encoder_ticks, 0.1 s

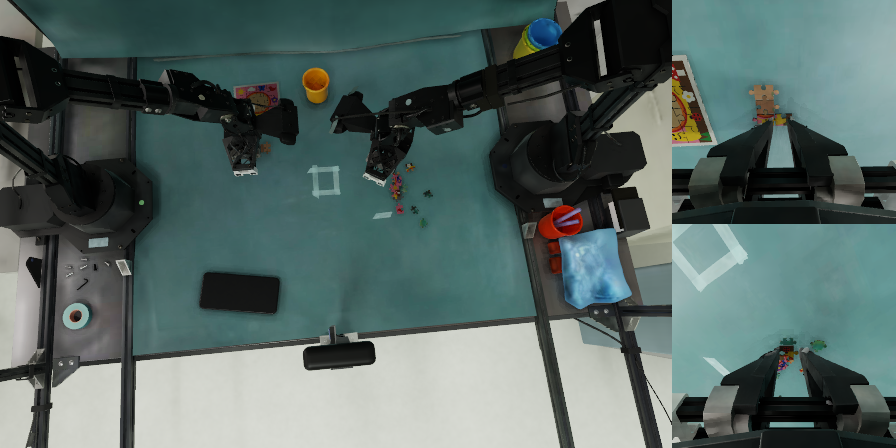R joints -6 8 32 0 50 26, 33 -137 44, 1 1 -100, 84 -54 0, 19. L joints 16 10 35 0 43 17, 93 151 24, 1 -3 -100, -100 2 -1, 14. Camera -271 -8 861, 21 -1 -98, -10 -100 -1
1979,2140,2410,2047,2615,2344,19,2227,2160,2443,2046,2538,2238,14

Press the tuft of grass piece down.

1989,2190,2342,2048,2633,2192,15,2241,2110,2495,2046,2497,2209,31
